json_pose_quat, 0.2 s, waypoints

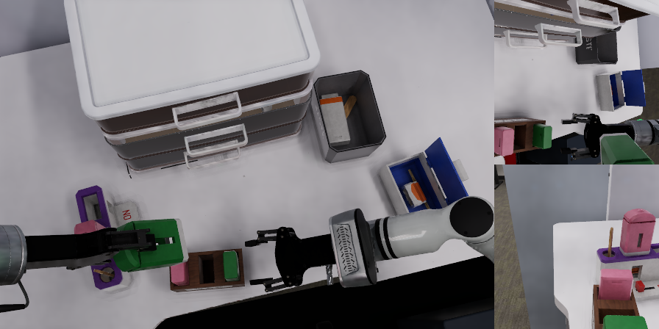R 236 -8 134, 8 85 -53, 100 -8 3, 55. L 262 138 364, -1 -71 -71, -1 -71 71, 33. Camera 159 27 978, 27 -6 -96, -21 -98 0
{"right": {"position": [0.236, -0.008, 0.134], "rotation": [0.320, -0.638, -0.598, -0.366], "gripper": 0.055}, "left": {"position": [0.262, 0.138, 0.364], "rotation": [0.384, 0.923, -0.006, -0.005], "gripper": 0.033}}

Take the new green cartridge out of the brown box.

{"right": {"position": [0.236, -0.003, 0.134], "rotation": [0.330, -0.653, -0.572, -0.370]}, "left": {"position": [0.261, 0.139, 0.364], "rotation": [0.386, 0.923, -0.004, -0.005], "gripper": 0.000}}
